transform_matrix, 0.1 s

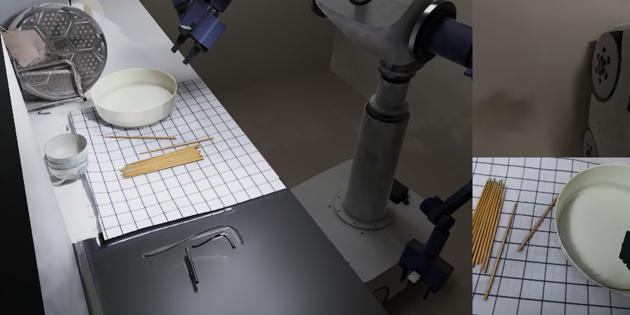R 623 -301 252, 71 -9 -70, -12 -99 1, 82. L 213 423 -405, 14 0 -99, 2 -100 1, 82. Base. Camera 1229 849 893, -45 -64 -63, -82 58 0
right matrix: 0.697 -0.122 0.707 0.623 -0.081 -0.992 -0.091 -0.301 0.712 0.006 -0.702 0.252; gripper: 0.082
left matrix: 0.990 0.025 0.139 0.213 0.025 -1.000 -0.003 0.423 0.139 0.007 -0.990 -0.405; gripper: 0.082
base: 0.000 0.000 0.000

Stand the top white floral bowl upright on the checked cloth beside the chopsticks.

right matrix: 0.697 -0.123 0.706 0.623 -0.081 -0.992 -0.093 -0.301 0.712 0.008 -0.702 0.252
left matrix: 0.990 0.024 0.140 0.213 0.025 -1.000 -0.003 0.423 0.140 0.007 -0.990 -0.405
base: 0.009 0.006 0.010
